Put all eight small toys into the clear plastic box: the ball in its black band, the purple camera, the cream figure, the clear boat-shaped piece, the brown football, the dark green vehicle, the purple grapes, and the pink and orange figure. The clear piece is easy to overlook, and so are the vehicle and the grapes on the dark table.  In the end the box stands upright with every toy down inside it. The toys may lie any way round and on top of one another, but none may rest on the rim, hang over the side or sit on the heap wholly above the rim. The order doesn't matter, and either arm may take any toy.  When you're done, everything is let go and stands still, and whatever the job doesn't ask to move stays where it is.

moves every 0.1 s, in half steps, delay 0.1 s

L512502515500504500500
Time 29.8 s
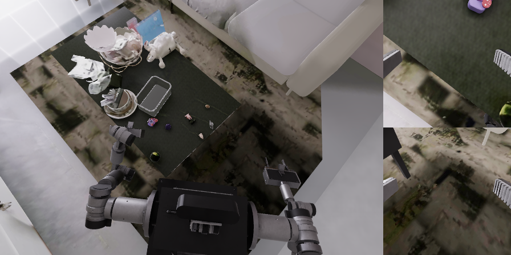C569 R623777311511561578599498487093e622757184 L421777349501595530599502488092e407761292

R506506495 L524500536502510500500
R506506495 L543506562504526498491
R502502498 L559512580506540497491
R502502498 L557526580506542497495
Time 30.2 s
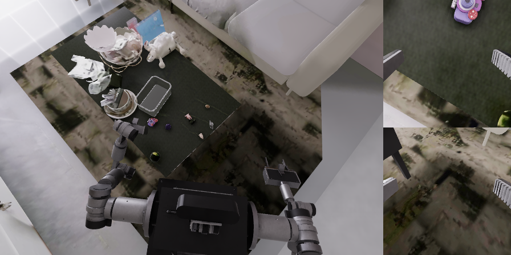C569 R623777311511561579599498487093e622757184 L428780358507595529597501475086e408760294

R502504498 L552540575504540496500
R502504498 L534542553504528498500
L520536534504516500500
L508520517502508500500
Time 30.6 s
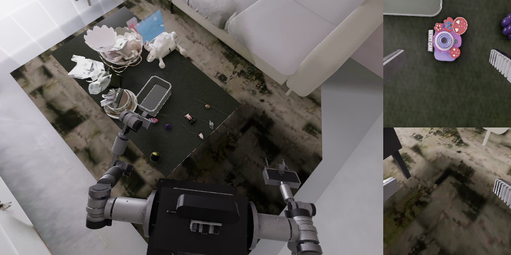C569 R623777311511561578599498487093e622757184 L438789370517594528588499452083e406757297

L501500508
L498494504
L498494504
L500496504
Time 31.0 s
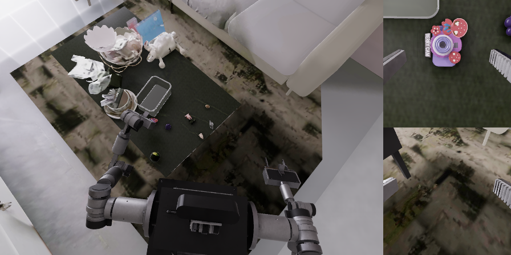C569 R623777311511561578599498487093e622757184 L438791371518594528587499450083e405758296

L500494504
L498496504
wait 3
L505520506
L507542513
L508550515
L508550515
L505536510
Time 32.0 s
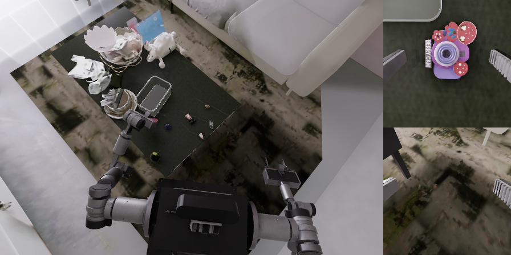C569 R623777311511561578599498487093e622757184 L439798375517594529587499450083e405759295

L503524506
L502512504500500500460
L502506502500500500460
L500504502500500500460
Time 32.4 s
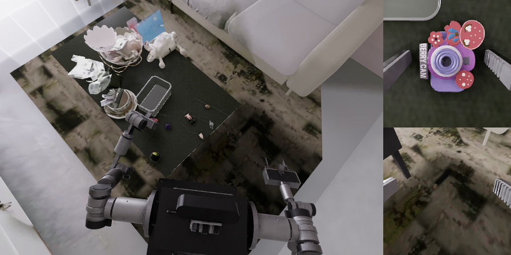C569 R623777311511561578599498487093e622757184 L440803376517594529587499450066e406759294

L500502500500500500460
L500500500500500500460
L498500500500500500460
L499476494502496498460
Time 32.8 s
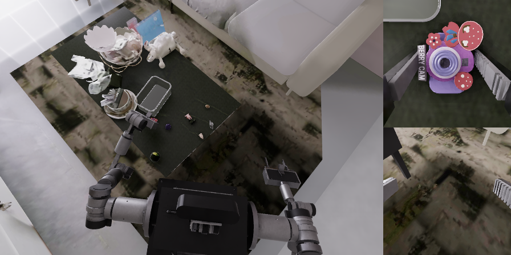C569 R623777311511561578599498487093e622757184 L440803376517594529587499450051e406759294

L499452488502490496490
L497414488503480492490
L497382492507472487490
L501378526508466483490
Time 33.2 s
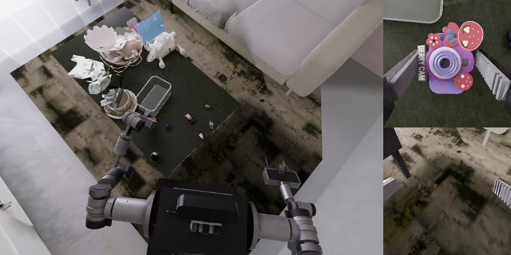C569 R623777311511561578599498487093e622757184 L440790373518593532591496460051e408758296

L502388556508460481490
L508424596510456479490
L511462623510454479490
L512500633510452479490
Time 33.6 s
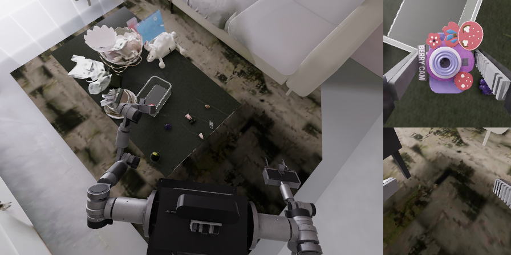C569 R623777311511561578599498487093e622757184 L441771389519588544598484489051e416751306

L513524635512450477490
L512550629510452477490
L513560623510456479490
L511570603508462483490
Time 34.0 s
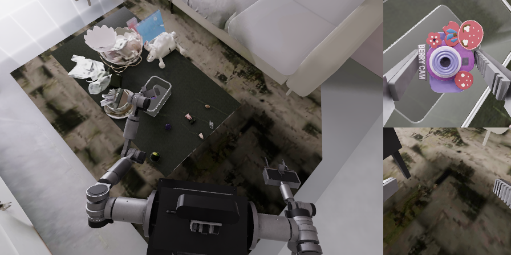C569 R623777311511561578599498487093e622757184 L443779417515582556592468523051e424746310

L510574589507468487490
L506564560505480491490
L506546538505488493490
L502534518502492496490
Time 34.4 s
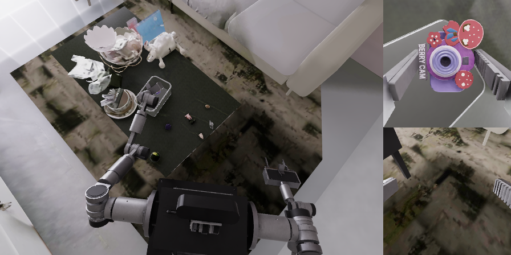C569 R623777311511561578599498487093e622757184 L445794432509578562582459540051e429741314

L501520508502496498490
L500510504502498498514
L500506502500500500513
L500502502500500500510
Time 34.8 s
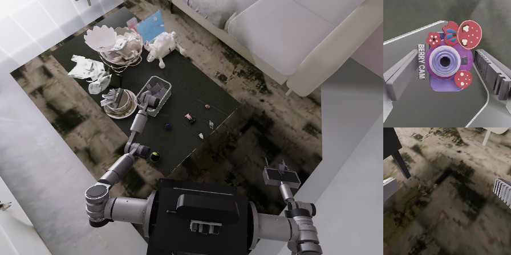C569 R623777311511561578599498487093e622757184 L445798434509577563580457541058e429740315

hold
hold
hold
L498482486498502500500
L497466470494504503500
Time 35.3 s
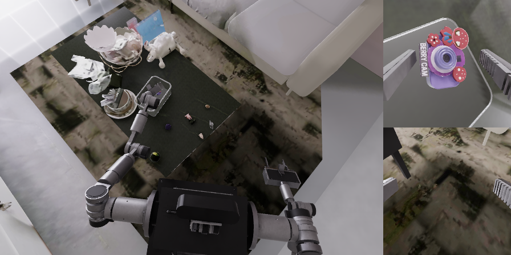C569 R623777311511561578599498487093e622757184 L445797434509577563580457541063e429740315

L496448444489508505500
L496432426485514508500
L502428409479518510500
L509428400475522513500
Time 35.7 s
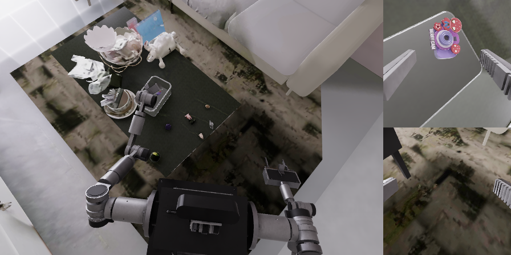C569 R623777311511561578599498487093e622757184 L444785421510583554585465538063e429742313

L519438393473524515500
L524448389473524515500
L536470383471526515500
L544486383471526515500
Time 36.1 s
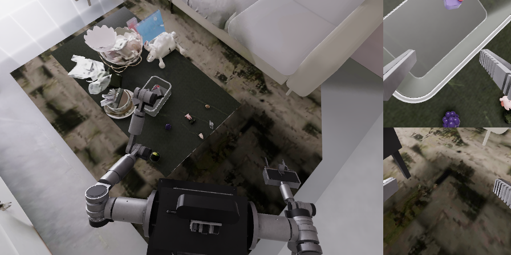C569 R623777311511561578599498487093e622757184 L448773398508593535594481528063e432740314

L554514387473526513500
L561538393473524513500
L557562409477520513500
L551572428481516510500
